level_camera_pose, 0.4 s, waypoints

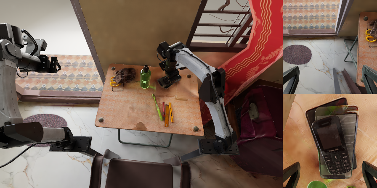R 183 757 549, 8 99 12, 45 8 -89, 98. L -412 527 422, -1 87 49, 100 1 -1, 98. Camera 835, 1 88 48, 100 -2 0
R546689387508599512545508411098 L397632355499587549600501499098

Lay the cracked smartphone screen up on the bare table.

R549698387513599504545498411098
